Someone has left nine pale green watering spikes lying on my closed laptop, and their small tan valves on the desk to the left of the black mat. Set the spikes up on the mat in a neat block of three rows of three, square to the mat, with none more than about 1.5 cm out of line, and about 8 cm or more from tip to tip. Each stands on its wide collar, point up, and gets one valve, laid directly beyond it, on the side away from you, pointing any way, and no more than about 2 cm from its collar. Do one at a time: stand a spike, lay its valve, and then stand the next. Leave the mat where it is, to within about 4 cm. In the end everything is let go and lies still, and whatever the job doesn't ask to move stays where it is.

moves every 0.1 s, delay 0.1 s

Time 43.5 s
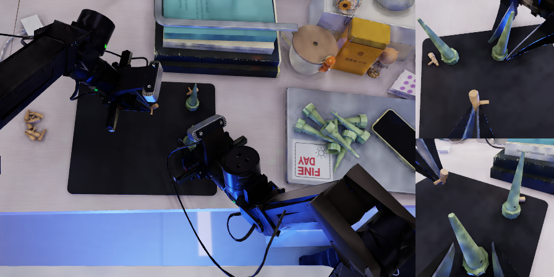C567 R513706335448542574583506555040 L492699346566574490485500401004

R505480494498499499500
R506480492495499497500
R508481492491499494500
R509482492488499492500
R510484492486498491500
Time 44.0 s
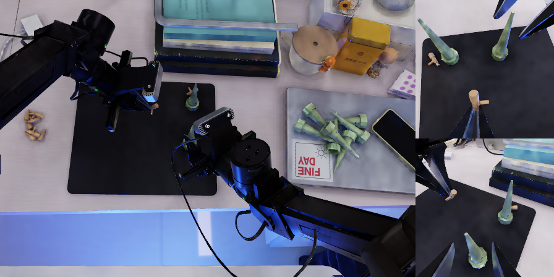C567 R515694334449546573583506555040 L492699346566574490485500401004

R511488492487498491500
R509491492489498493500
R507493493491498494500
R506493495493499496500
R505493497494499497500
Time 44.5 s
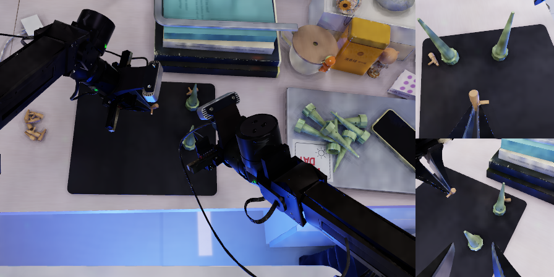C567 R519687332454562564583506555040 L492699346566574490485500401004

R504493497495499497500
R503493497496499497500
R503493497496499498500
R504493498496499498500
R503494498497499498500
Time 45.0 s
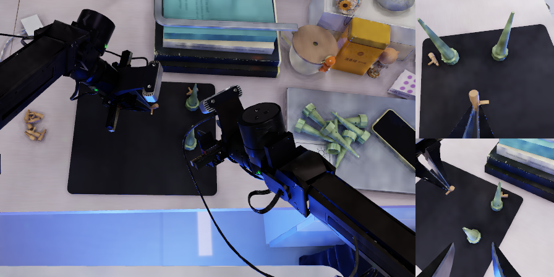C567 R521684331457568559584506555040 L492699346566574490485500401004

R501496498
R500498498
R500498499
R500498499
R499498499
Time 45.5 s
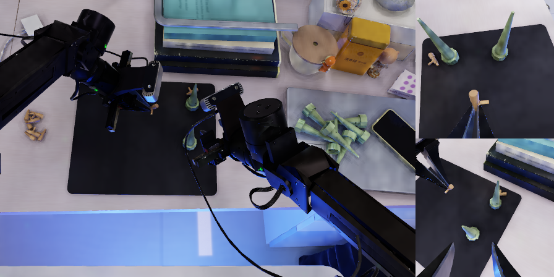C567 R522684331458570558584505555040 L492699346566574490485500401004

R499498499
hold
hold
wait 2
R512499501494504503500 L508505499500498500498
R524498502489509505500 L515509498500497500498
